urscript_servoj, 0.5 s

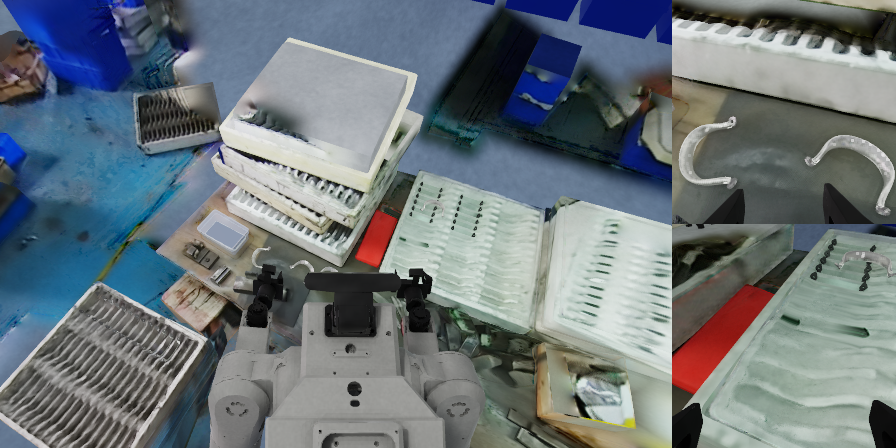R joints 31 -4 -3 127 -3 -26 0, 448 -243 167, 94 0 -34, 1 -100 1, 89. L joints -29 9 2 -125 5 31 7, 450 230 140, 89 -14 -44, -17 -99 -2, 40. Camera -155 47 1479, 52 -2 -85, 0 -100 3
servoj([0.5347, -0.0615, -0.0483, 2.2137, -0.0586, -0.4551, 0.0082]) # right
rq_move(2) # right
servoj([-0.5085, 0.1648, 0.0315, -2.1769, 0.0833, 0.5443, 0.1244]) # left
rq_move(141) # left

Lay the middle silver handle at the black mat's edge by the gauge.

servoj([0.5333, -0.0634, -0.0529, 2.2125, -0.0616, -0.4555, 0.0111]) # right
servoj([-0.3698, 0.4004, -0.0122, -2.0936, 0.0964, 0.7087, 0.3500]) # left
rq_move(147) # left
